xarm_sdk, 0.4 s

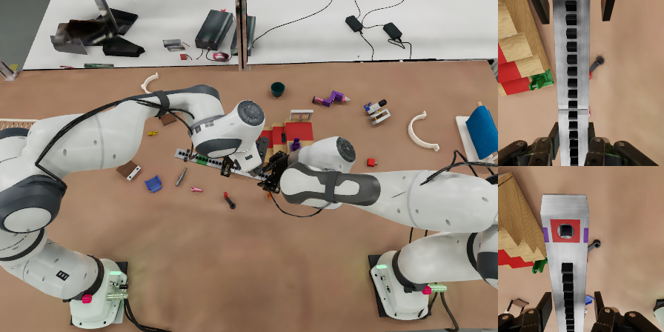R 283 -56 230, 15 56 -82, -98 22 -4, 51. L 318 66 251, 8 24 -97, -97 24 -2, 33. Camera -157 -10 1206, 44 0 -90, -2 -100 -1
right.set_servo_cartesian([283.0, -56.1, 230.0, -177.5, 35.2, -101.1])
right.set_gripper_position(497)
left.set_servo_cartesian([318.4, 65.6, 251.3, -179.0, 14.8, -103.8])
left.set_gripper_position(320)

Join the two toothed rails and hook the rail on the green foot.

right.set_servo_cartesian([278.7, -83.7, 258.4, -177.4, 34.8, -101.8])
right.set_gripper_position(492)
left.set_servo_cartesian([317.1, 68.2, 248.4, -179.7, 15.0, -104.1])
left.set_gripper_position(2)
